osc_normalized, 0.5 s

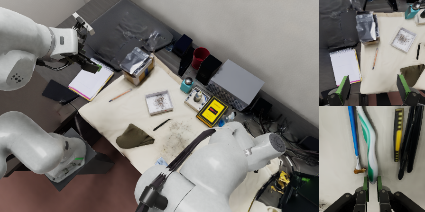R 481 -308 18, -22 3 -97, -14 -99 0, 17. L 344 353 384, 44 -1 -90, -3 -100 -1, 87. Camera 224 -91 987, 24 22 -94, 67 -74 0

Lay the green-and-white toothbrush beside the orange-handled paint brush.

[-0.039, -0.015, 0.237, 0.000, 0.000, 0.000, 1.00, 0.000, 0.000, 0.000, 0.000, 0.000, 0.000, -0.99]
